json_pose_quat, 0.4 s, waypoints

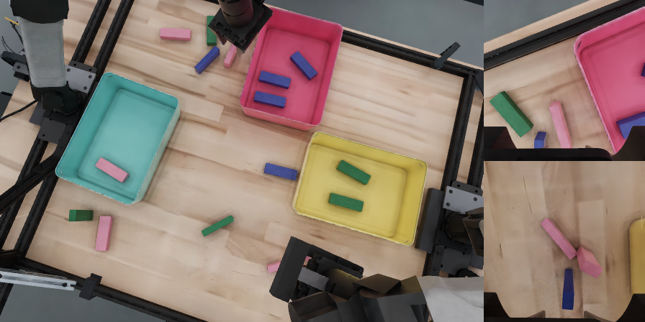R -188 -205 94, -2 16 -99, 99 -10 -3, 45. L 229 134 63, 23 -5 -97, -33 -94 -3, 44. Camera -119 1 710, 16 5 -99, 31 -95 0
{"right": {"position": [-0.188, -0.205, 0.094], "rotation": [0.066, -0.741, -0.667, -0.047], "gripper": 0.045}, "left": {"position": [0.229, 0.134, 0.063], "rotation": [0.006, 0.978, -0.169, 0.118], "gripper": 0.044}}

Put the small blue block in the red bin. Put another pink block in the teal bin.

{"right": {"position": [-0.182, -0.198, 0.070], "rotation": [0.045, -0.761, -0.645, -0.056]}, "left": {"position": [0.241, 0.144, 0.045], "rotation": [0.009, 0.988, -0.053, 0.143], "gripper": 0.045}}
